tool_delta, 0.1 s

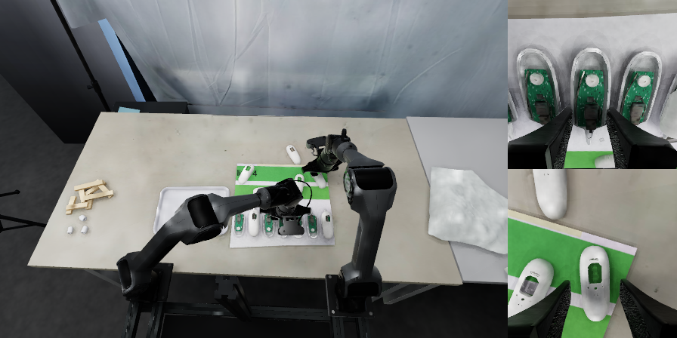R 233 890 577, -4 98 19, 96 -1 28, 52. L 88 905 398, 1 99 11, -100 0 4, 37. Camera 931, -1 83 55, 100 1 0

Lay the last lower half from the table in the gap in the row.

R498501515501497498501 L501500504499500500494
